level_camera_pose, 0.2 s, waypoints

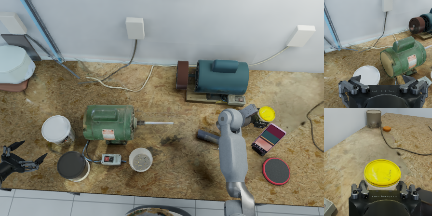R 509 1141 483, 77 58 28, 35 -1 -94, 65. L -468 919 266, 34 60 73, 89 4 -45, 102. Camera 1202, 0 91 42, 100 0 0
R627785371577558528535499406065 L383730317534560573589504455102

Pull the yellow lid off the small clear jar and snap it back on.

R615778370574557535543500410025 L397732318542564565576514437102
